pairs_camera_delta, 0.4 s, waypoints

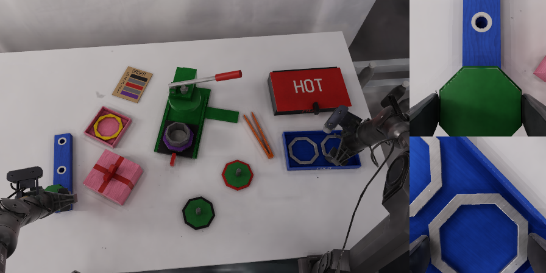R 379 31 915, -15 27 95, 67 -68 30, 81. L -380 154 808, -6 1 100, 99 -16 7, 69. Camera 860, 0 -42 -91

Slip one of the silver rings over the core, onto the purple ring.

R: position x=-6 y=-4 z=-11 rotation rx=-0.4 ry=-0.3 rz=+0.3 grip=-12 | L: position x=+0 y=+0 z=+0 grip=-13
